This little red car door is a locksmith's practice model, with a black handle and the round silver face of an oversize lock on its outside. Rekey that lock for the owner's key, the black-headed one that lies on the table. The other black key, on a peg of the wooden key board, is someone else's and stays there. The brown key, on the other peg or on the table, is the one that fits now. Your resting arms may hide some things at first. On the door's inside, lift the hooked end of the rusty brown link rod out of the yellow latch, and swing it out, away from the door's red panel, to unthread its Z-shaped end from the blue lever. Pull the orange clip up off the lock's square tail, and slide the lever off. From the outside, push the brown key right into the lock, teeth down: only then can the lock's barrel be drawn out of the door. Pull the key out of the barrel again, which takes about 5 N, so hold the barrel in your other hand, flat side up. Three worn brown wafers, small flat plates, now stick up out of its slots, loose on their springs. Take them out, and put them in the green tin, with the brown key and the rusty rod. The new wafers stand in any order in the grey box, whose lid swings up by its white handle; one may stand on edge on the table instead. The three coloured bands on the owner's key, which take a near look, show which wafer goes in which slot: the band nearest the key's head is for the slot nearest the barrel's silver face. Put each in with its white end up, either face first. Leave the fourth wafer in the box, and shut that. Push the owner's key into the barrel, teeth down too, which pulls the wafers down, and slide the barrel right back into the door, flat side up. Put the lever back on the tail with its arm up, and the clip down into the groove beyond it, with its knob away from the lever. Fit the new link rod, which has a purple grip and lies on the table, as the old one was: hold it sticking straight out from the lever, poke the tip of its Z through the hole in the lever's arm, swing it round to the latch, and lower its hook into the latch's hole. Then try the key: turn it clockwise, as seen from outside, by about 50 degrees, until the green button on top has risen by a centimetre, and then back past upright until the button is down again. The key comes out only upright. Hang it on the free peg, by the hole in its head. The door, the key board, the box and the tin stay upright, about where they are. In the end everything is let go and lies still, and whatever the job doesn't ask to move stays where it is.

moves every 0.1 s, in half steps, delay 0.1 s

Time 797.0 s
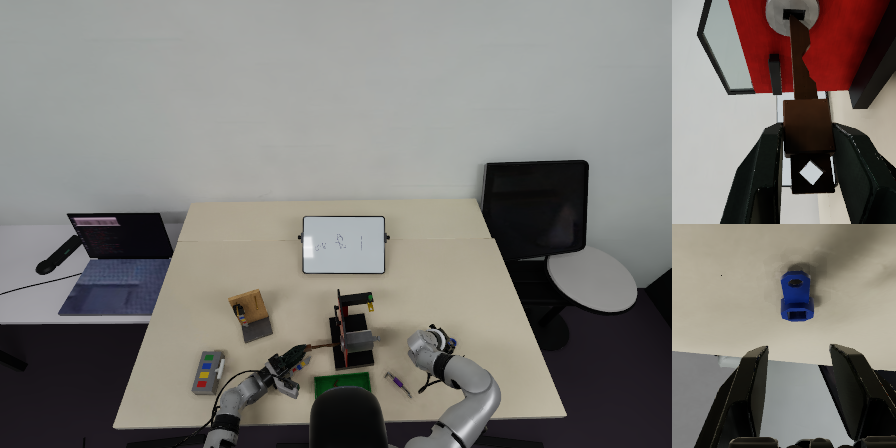C549 R578740347560574529455502589038e570683299 L476728339578501563497600502026e434716269

L516498501
L520496501
L500500500500500500490
L500500500500500500490
L498500498
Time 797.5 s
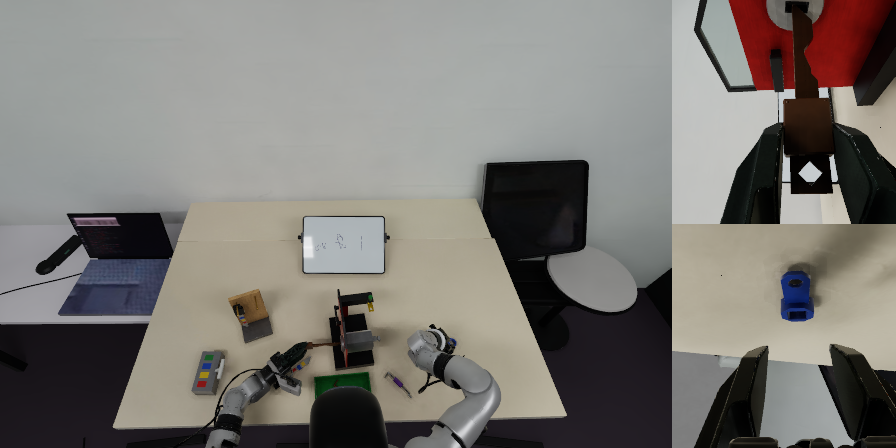C549 R578740347560574529455502589038e570683299 L477727340576501565497600502026e434717269

hold
hold
L486500497
L476502492500502502490
L467504490500504502490
L465506490
